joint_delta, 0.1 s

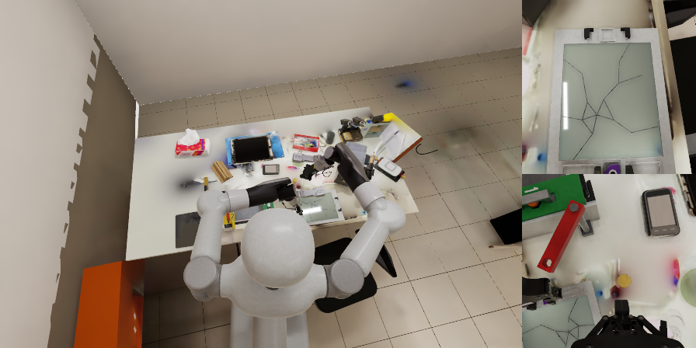R joints 89 40 -98 -63 38 20 67, 533 -173 135, 5 47 -88, 99 -10 0, 0. L joints -79 -1 100 -70 -68 54 -15, 393 -164 44, 6 -37 -93, -99 -14 0, 30. Camera -80 33 1331, 46 1 -89, 0 -100 -1

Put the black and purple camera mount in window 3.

L502501505502499493501501
